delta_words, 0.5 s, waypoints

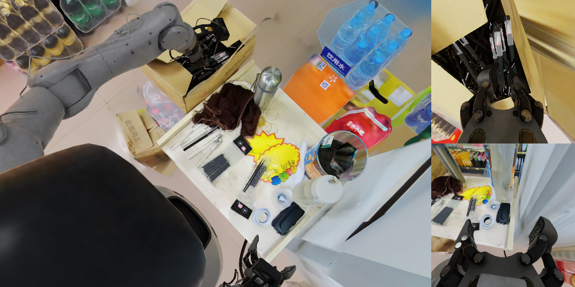R 164 951 -115, 60 26 76, 78 2 -62, 121. L -44 996 476, 34 94 5, 36 -8 -93, 17. Camera 1083, -1 98 19, 100 1 0

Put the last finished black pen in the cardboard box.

L left 51 up 48 near 37 ccw 1 close 1
